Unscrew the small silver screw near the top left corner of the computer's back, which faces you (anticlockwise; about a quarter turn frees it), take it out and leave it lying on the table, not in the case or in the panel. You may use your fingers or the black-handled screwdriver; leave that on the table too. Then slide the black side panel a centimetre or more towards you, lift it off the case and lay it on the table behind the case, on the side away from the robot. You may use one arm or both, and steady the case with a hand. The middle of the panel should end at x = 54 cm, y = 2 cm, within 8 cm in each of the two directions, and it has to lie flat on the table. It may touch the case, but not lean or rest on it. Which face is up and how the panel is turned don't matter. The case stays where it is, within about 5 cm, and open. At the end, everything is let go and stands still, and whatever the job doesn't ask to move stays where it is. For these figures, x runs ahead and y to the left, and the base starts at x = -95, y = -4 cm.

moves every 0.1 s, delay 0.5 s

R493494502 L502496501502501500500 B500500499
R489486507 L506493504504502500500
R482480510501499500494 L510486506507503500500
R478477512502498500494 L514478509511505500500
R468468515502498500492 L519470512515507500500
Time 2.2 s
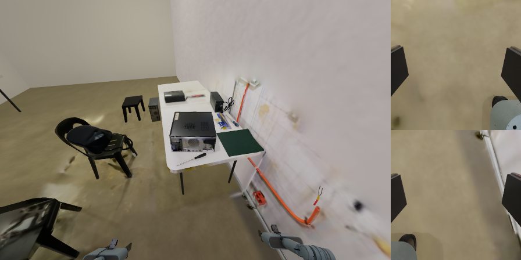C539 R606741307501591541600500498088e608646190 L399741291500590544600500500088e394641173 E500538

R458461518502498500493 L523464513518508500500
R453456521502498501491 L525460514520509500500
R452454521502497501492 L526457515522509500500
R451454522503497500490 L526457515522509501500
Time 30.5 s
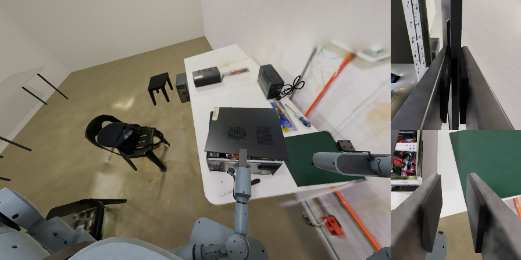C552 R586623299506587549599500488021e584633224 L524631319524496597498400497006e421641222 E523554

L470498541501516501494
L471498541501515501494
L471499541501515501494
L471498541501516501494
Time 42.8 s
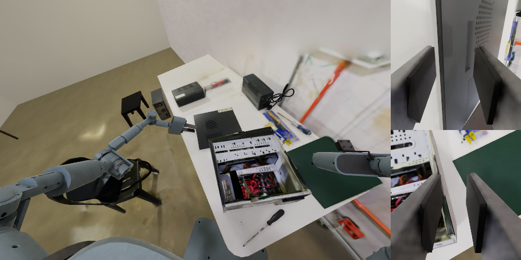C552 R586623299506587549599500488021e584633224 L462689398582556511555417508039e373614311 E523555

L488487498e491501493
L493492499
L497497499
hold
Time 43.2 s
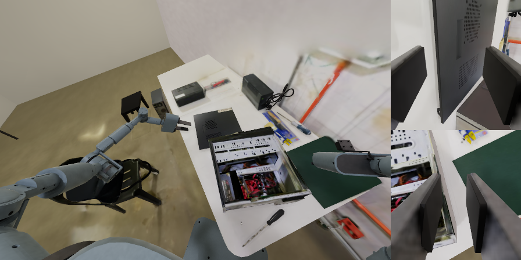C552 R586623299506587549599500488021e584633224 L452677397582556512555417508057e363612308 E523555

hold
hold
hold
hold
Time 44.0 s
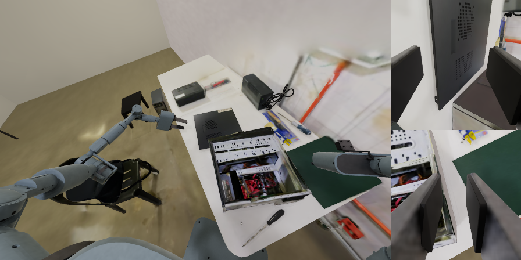C552 R586623299506587549599500488021e584633224 L449673396582556511555417508058e359611306 E523555

hold
hold
hold
hold
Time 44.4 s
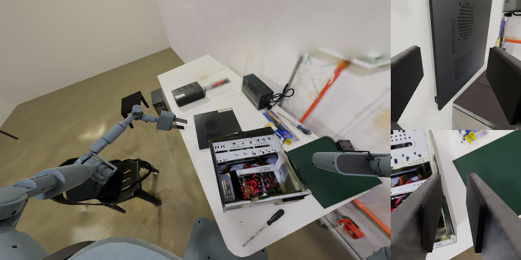C552 R586623299506587549599500488021e584633224 L449673396582556511555417508058e359611306 E523555

hold
hold
hold
hold
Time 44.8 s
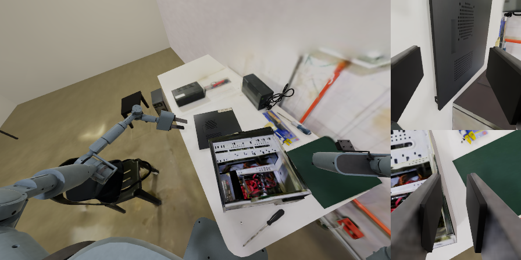C552 R586623299506587549599500488021e584633224 L449673396582556511555417508058e359611306 E523555

done
